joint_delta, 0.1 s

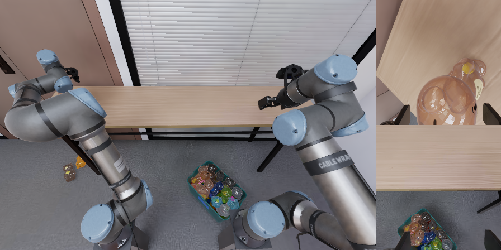R joints -72 -53 -111 -78 82 15, 371 -371 1072, 48 1 -88, 1 -100 0, 88. L joints -52 -121 -73 -49 95 93, 707 719 888, 30 34 -89, -74 -50 -44, 88. Camera -127 -4 1559, 64 -3 -77, -2 -100 2

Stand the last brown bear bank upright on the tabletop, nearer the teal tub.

L500498501501500499500
